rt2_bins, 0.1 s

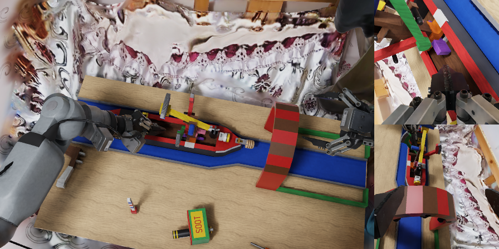R 499 -189 448, 42 70 -58, 90 -24 37, 90. L 567 137 200, 23 -70 -68, -55 49 -68, 0. Camera 106 59 1290, 40 1 -92, 3 -100 0

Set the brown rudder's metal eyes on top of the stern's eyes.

0 128 128 128 128 128 128 26 127 134 133 134 132 132 255
